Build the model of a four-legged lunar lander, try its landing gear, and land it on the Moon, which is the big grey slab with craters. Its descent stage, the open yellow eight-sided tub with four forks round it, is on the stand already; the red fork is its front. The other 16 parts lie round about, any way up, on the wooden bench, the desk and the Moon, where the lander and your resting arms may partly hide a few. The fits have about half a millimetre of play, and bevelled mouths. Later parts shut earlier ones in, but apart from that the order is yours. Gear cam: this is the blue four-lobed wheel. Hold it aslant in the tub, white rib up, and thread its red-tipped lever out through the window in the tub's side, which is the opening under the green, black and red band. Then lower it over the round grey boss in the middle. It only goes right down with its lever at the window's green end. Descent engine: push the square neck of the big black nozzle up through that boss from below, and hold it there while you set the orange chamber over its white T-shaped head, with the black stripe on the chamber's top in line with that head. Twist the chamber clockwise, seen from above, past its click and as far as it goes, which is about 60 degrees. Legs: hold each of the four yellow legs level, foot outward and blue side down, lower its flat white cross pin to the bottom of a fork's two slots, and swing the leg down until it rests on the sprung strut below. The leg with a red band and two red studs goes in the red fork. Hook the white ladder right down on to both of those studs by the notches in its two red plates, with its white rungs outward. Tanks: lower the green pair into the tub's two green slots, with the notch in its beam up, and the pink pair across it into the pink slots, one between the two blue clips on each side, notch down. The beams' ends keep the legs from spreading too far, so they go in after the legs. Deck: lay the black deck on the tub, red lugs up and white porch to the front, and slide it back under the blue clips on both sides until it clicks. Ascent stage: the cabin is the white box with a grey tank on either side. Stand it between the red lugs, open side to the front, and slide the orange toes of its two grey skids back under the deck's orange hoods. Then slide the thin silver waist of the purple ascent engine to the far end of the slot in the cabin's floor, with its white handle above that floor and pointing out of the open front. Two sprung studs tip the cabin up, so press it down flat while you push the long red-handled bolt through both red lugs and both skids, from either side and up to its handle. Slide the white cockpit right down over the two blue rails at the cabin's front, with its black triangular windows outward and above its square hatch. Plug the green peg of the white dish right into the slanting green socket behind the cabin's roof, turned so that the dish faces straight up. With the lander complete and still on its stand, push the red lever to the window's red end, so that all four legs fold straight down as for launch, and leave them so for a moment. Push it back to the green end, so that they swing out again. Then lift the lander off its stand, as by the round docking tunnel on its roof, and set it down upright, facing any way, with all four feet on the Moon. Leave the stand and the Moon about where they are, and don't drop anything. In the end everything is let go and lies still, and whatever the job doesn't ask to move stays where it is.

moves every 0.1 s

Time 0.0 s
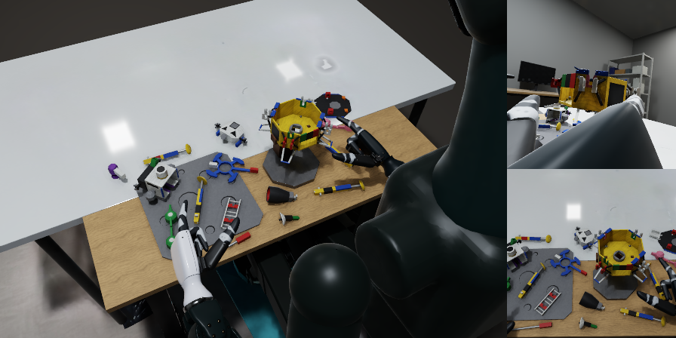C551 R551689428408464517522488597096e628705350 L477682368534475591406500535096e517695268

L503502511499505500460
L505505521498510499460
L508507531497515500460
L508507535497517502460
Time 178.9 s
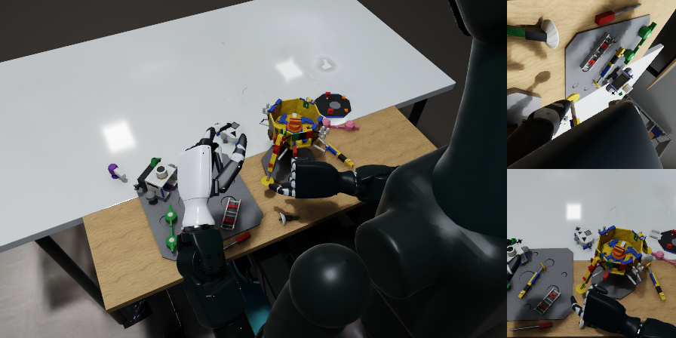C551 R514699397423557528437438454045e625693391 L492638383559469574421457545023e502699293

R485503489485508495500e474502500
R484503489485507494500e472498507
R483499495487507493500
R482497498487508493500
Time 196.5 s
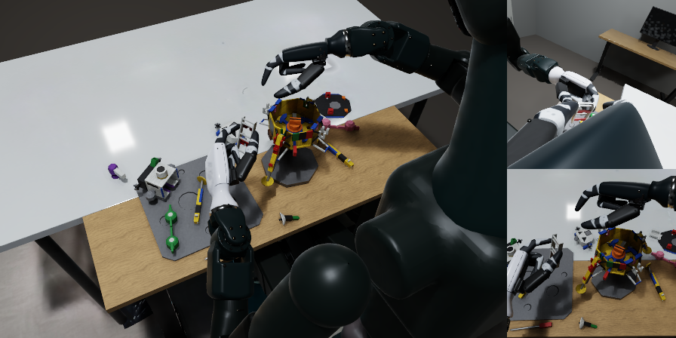C551 R510641414428536441431471566028e615643428 L497662405549472583414498551031e491695295

R519505508513504497500 L519532505491499503490
R513500509509503499500 L513521503494500501490
R514504508509503498500 L513520503494500501490
R517508508513504497500 L515526504492499502490
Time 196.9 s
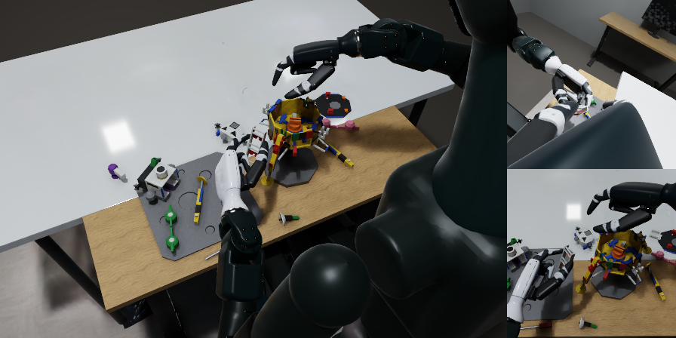C551 R516643417427546449432464564028e621639428 L503671406550482585414499550031e494696294

R517506506512504497500e520484502 L517525503492499501490
R520506509514504497500e522481501 L516523506493499500490
R523507511518504497500 L516523509494499501490
R526508513519505497500 L515517512497500501490
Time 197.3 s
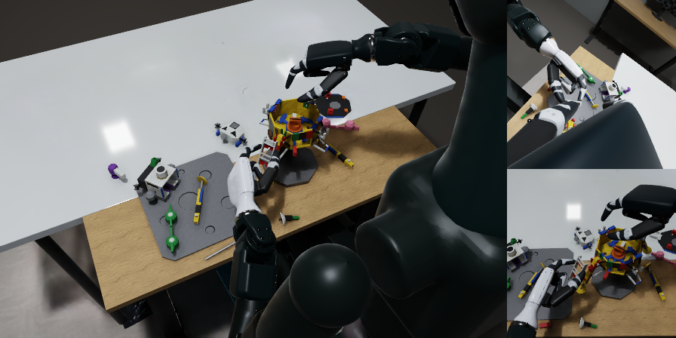C551 R523647419428558463433455559028e629634428 L509681409549492587413503550031e498698296

R527512513518505496500 L511509513e518506512
R526511513519504496500 L504501510e516505509
R526509513519503497500 L502498505
R525509512519502497500 L500498501
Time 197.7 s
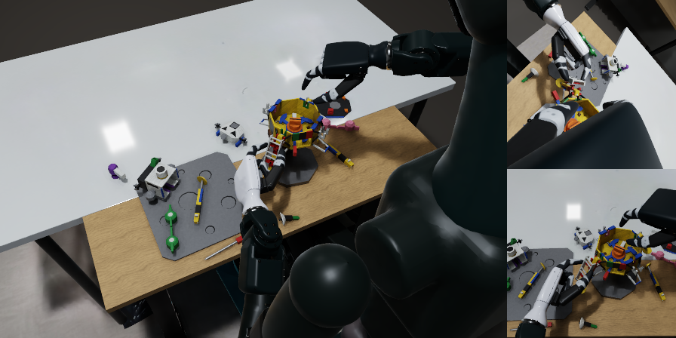C551 R532651423430569483433444548028e638631427 L512682411550492586413503550031e503699298

R525510512519502497500e522505493
R525514510518501496500e521510492
R525519507516500495500 Le512503501
R525521505516498494500 Le514503501
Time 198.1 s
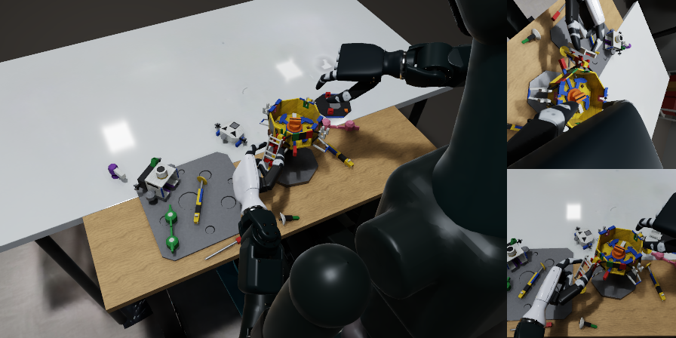C551 R541656428433574502430436532028e645633424 L511682412550492586413502550031e504700298

R525520505517498494500
R523518506517497495500e521516489
R522518505516496495500e521520487
R523525504514497493500 Le515503501
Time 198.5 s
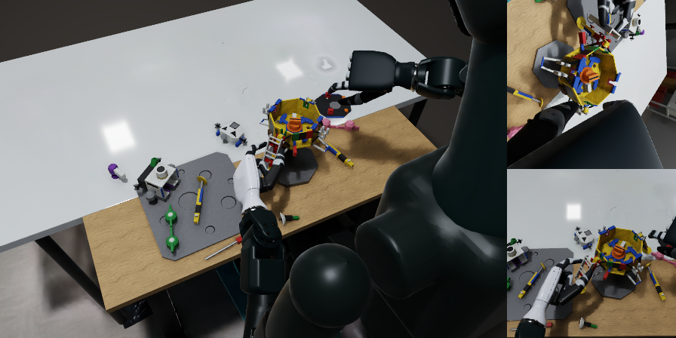C551 R549661431438576519425435512028e652636421 L512682412550492586413502550031e506700299

R523527503514496492500 Le517503502
R521522505516495494500
R521521507516495494500e520511486
R521524506514494493500e520511485
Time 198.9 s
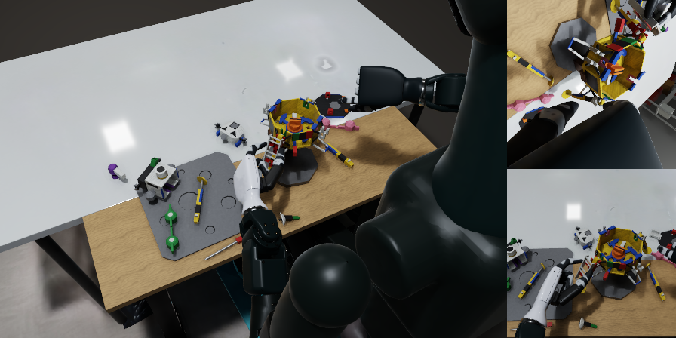C551 R556668433442575532419442491028e659639416 L512682412549491587413503550031e509701299

R521527504513494492500 Le515502503
R521530502513493491500 Le518503503
R520530501512491491500
R520531500511491491500
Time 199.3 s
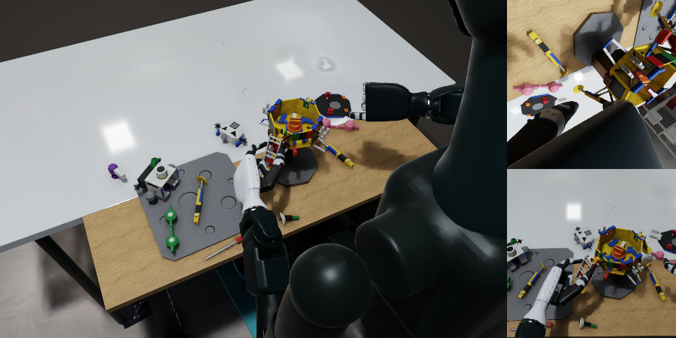C551 R562678433445573540416454470028e665640412 L512682412549491587413503550031e513701300

R520532500511491491500
R518535498511490490500 Le517502504
R517538497510489490500 Le519502505
R513539495509488490500
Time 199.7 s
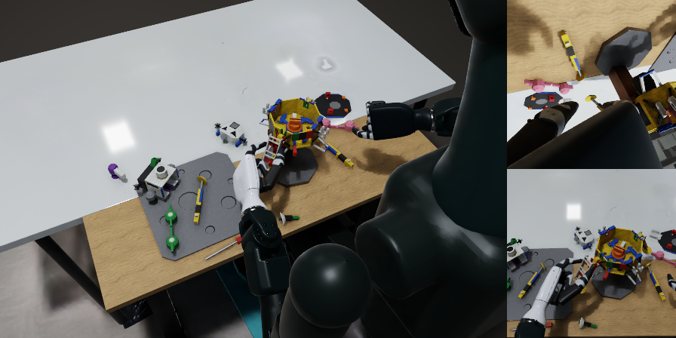C551 R568690433448573545418472451028e667642409 L512682412549491587413503550031e517702300

R510540494509489491500
R505526496505493495500
R501527493504492495500 Le517501505
R500529494507490494500 Le519501506
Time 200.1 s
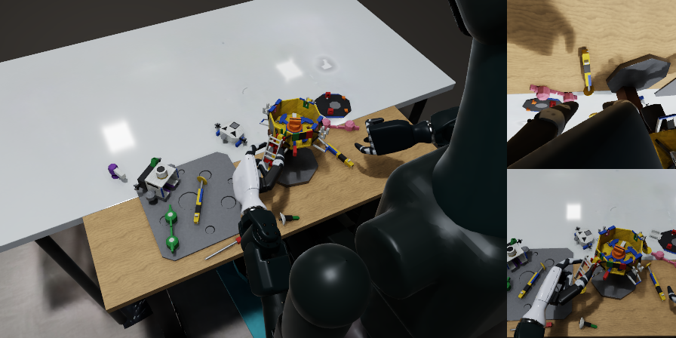C551 R571702432450573547422486439028e667645409 L512682411550492586413502550031e519702301

R500527494504492495500
R498524495502494497500
R497520497502495498500
R497519497502495498500 Le512500504
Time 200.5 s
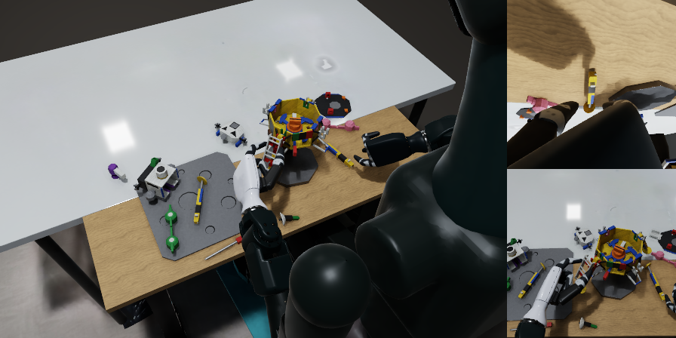C551 R572711432452574546426494433028e665648409 L511682412549491587413502550031e521702302

R495514497501496499500 Le513500505
R495509498
R495507499
R494506499
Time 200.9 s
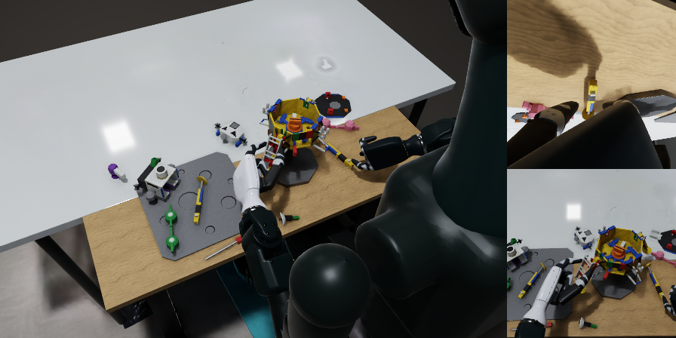C551 R571715432452575546427495432028e663650410 L511682412549491587413503550031e524702302

R494507500e493503504
R494506499e493503504
R494505502 Le509500504
R492502503 Le509500504
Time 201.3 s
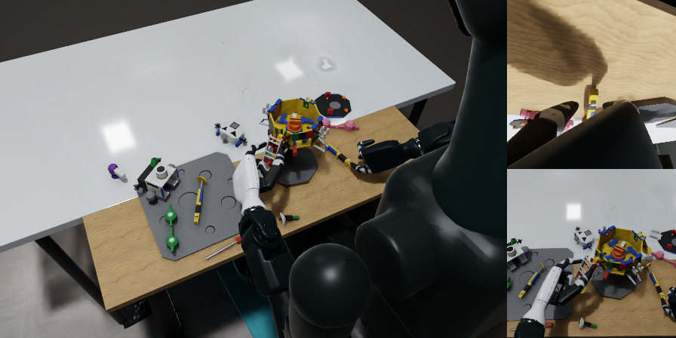C551 R571719432452576545427495432028e662652410 L512682411550492586413502550031e525702303

R494501500
R495498498
R496498498
R496498499
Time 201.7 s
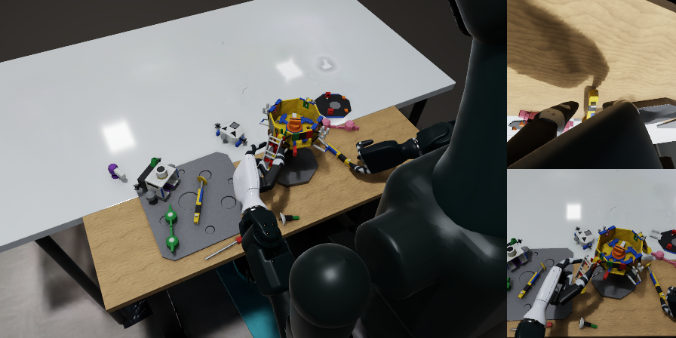C551 R571719433452575545427494432028e661652410 L511682412549491587413502550031e526702303

R496498498
R497498499
R498499500
R499499500
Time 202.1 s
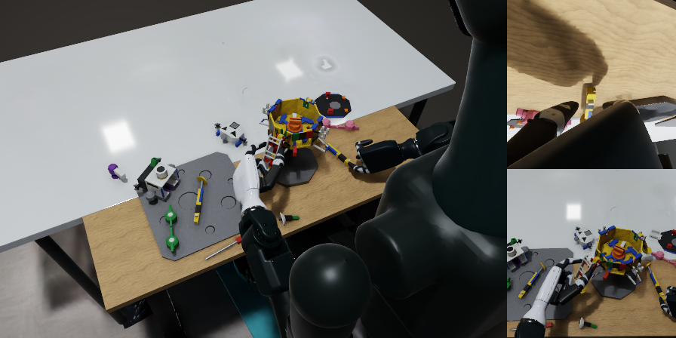C551 R570719433451575545428494431028e661652410 L511682412549491587413502550031e526702303

hold
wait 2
L501502502502500499490
L503503504503500498490
L501503503
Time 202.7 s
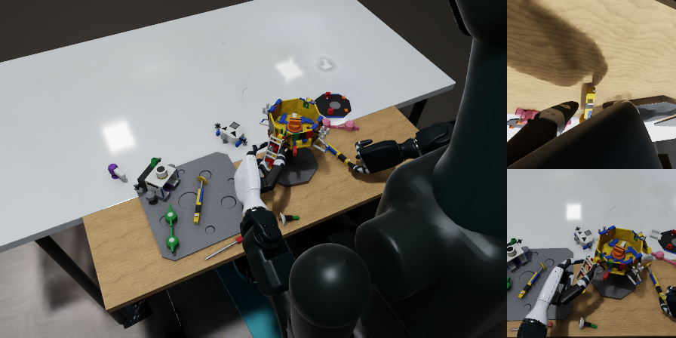C551 R570719433451575545428494431028e661652410 L512683412550490586414502550031e527702304

hold
hold
hold
hold
hold
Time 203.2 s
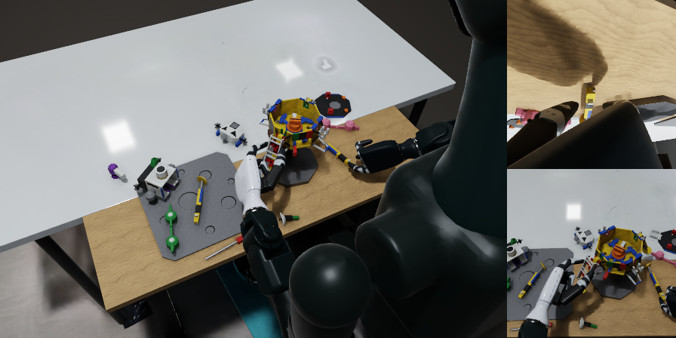C551 R570719433451575545428494431028e661652410 L512683413549489586413503550031e527702304

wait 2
L501500501
L502501503499500501490
L503501504
L503501503
L503501503
